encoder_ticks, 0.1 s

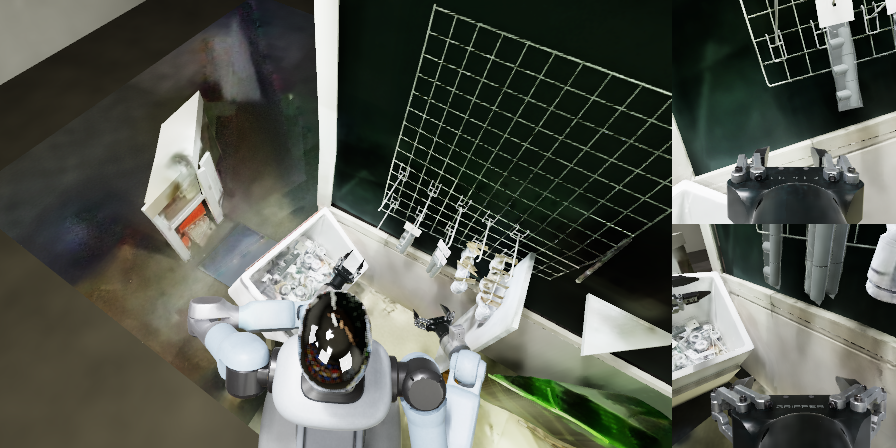R joints -110 78 71 135 17 -32 -40, 300 -325 556, 78 23 -58, 27 -96 -2, 104. L joints 20 -51 60 -113 -33 4 -50, 474 -63 585, 86 -50 -11, -51 -81 -28, 56. Camera -115 -4 1821, 51 2 -86, 7 -100 1
798,2940,2855,3584,2240,1682,1597,104,2271,1470,2730,758,1675,2094,1480,56

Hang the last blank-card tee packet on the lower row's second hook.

798,2940,2855,3584,2240,1682,1597,104,2270,1493,2721,746,1634,2125,1480,56
